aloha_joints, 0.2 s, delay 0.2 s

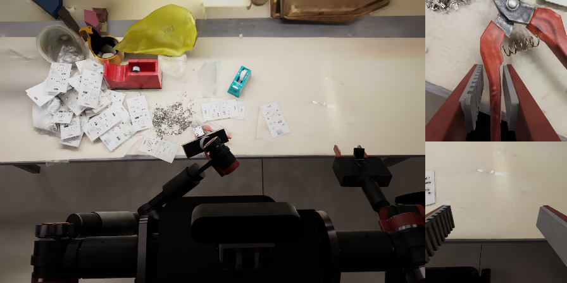R joints 65 -70 -69 -137 27 63 3, 310 -407 129, 79 -1 -62, -2 -100 -1, 70. L joints -96 -120 149 -87 32 111 -72, 373 79 41, 32 13 -94, 38 -93 0, 16. Camera 17 50 1187, 30 -1 -95, -2 -100 0
[-1.674, -2.100, 2.599, -1.515, 0.563, 1.934, -1.258, 0.23, 1.139, -1.227, -1.207, -2.385, 0.477, 1.108, 0.044, 1.00]

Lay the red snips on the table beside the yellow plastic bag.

[-1.695, -2.104, 2.584, -1.509, 0.552, 1.933, -1.243, 0.00, 1.139, -1.227, -1.207, -2.385, 0.477, 1.108, 0.044, 1.00]
